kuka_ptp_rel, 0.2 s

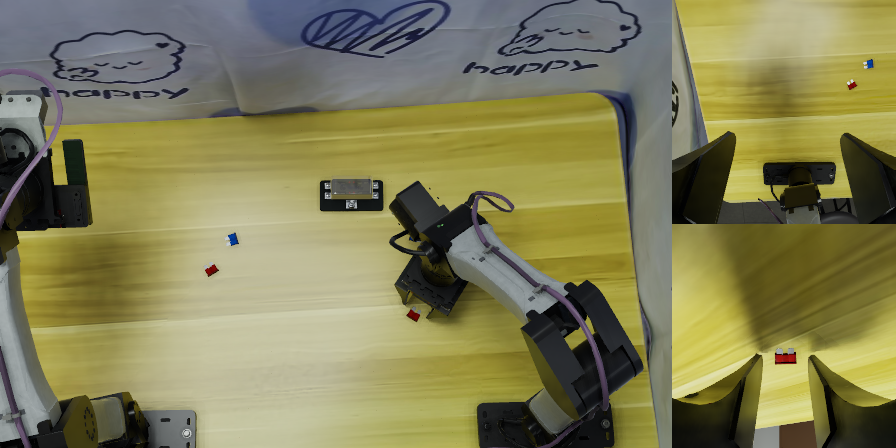R joints 34 99 56 -51 -4 68, 186 -132 20, -8 2 -100, -56 -83 3, 37. L joints 11 85 109 -86 6 10, 277 351 303, 47 -2 -88, -1 -100 2, 87. Camera -21 2 1338, 25 -1 -97, -2 -100 0

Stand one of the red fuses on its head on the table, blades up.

R: PTP_REL {A1 -2.12, A2 2.32, A3 0.94, A4 -0.72, A5 -2.98, A6 -2.17}
R: GRIP(36.0)
